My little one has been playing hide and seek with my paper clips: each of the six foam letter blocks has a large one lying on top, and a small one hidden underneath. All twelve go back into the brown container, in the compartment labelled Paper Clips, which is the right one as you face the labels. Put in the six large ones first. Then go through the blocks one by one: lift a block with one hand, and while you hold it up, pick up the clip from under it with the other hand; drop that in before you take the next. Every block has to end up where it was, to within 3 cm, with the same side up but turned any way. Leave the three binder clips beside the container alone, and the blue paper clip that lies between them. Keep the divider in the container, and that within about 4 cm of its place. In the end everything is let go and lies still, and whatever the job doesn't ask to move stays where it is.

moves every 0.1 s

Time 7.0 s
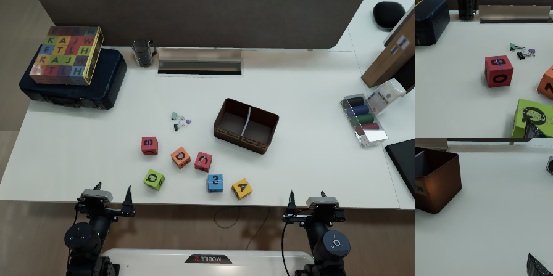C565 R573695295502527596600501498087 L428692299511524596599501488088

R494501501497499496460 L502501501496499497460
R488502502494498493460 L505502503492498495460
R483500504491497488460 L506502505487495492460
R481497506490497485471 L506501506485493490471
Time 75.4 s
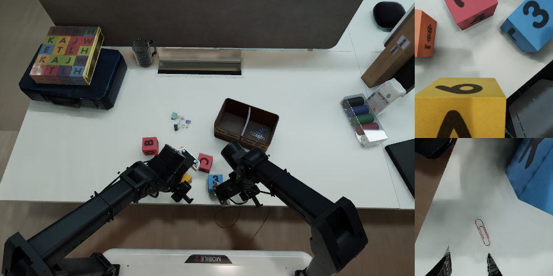C565 R528717301500600499452501588026 L476697304523595523571500430043

R497515504500478500500
R498514504500482500500
R498511503500486500500
R499510502500491500500
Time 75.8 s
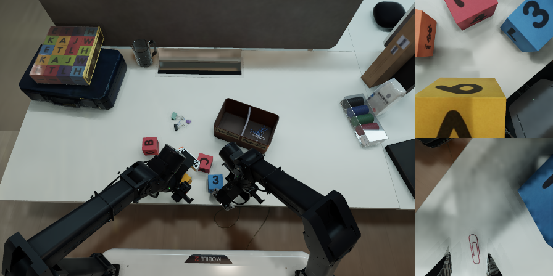C565 R527721303501600499436501577026 L476697304523595523571500430043

R500509501500495500500
R501509500500497500500
R501509500500497500500
R501507500
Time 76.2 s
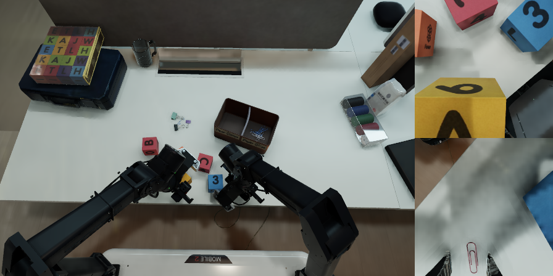C565 R527723303501600499433501574026 L476697304523595523571500430043

R500507501500498500473
R500507501500499500473
R504506497499499498486
R505506496498499498495
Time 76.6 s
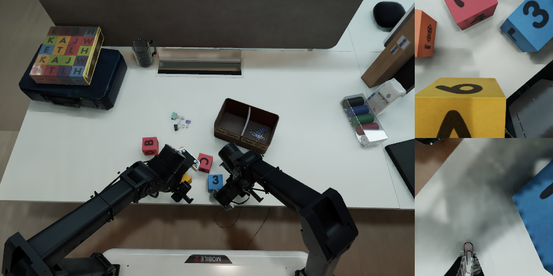C565 R526723304499600501432499573005 L476697304523595523571500430043

R505506496498499498495
R505506496498500498495
R505506496
R505506496
R505506496
R505507496
R505499498
R506491500499501498495
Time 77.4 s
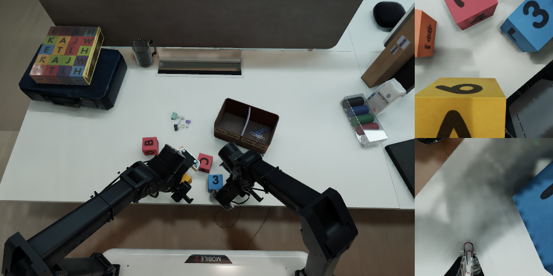C565 R526723304499600500432500573005 L476697304523595523571500430043

R509481508501508500495
R510473517503513501495
R510470524504516502495
R511472525504517502495
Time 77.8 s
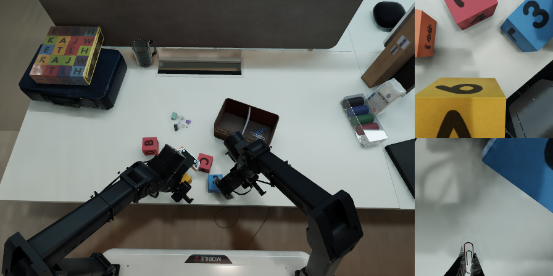C565 R529714311498600503444496583005 L476697304523595523571500430043

R513474524503517502495
R513475524503517502495
R512476525503517502495
R512477524502517501495
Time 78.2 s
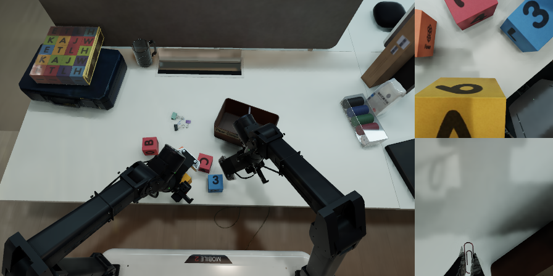C565 R533704321496600509463490592005 L476697304523595523571500430043

R512477524501517501495
R513477524501517501495
R513478524501517501495 L508499500500501500500
R513478523500517501495 L517498500500502500500
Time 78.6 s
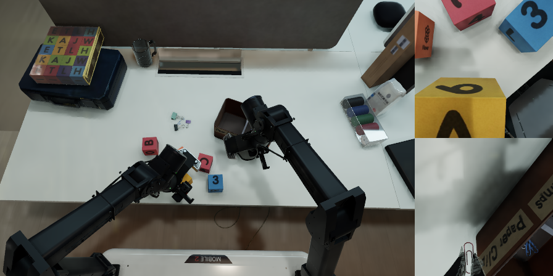C565 R536696331496599512483487598005 L478698303523595522570500429043

R513478524500517501495 L529496500500504500500
R514479524499517501495 L535495500500505500500
R514488526499517501495 L537495499500505501500
R515497528498517501495 L536495498500505501500
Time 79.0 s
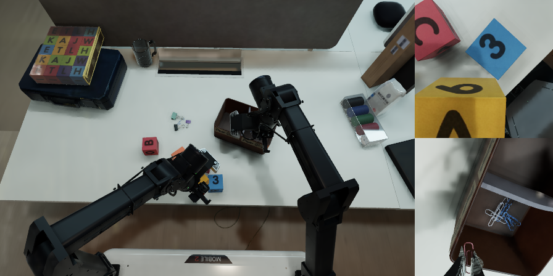C565 R540689340496599514501486599005 L490696303525595521566499425043

R513513524497517501495 L535495499500505501500
R511525518497517501495 L535495499500505501500
R508531513497517502495 L536495499500505501500
R505532513499517502495 L536495498500505501500
